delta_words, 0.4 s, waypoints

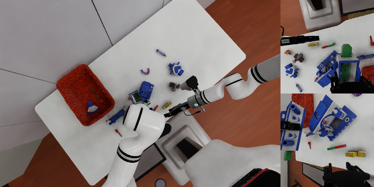R 150 733 -32, -58 74 -34, 60 67 44, 47. L -3 641 8, -1 99 12, -88 5 -48, 46. Camera 825, 0 100 9, 100 0 0

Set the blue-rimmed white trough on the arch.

R right 0 open 1 L right 8 up 1 away 27 tipaway 3 cw 21 tipleft 1 close 46
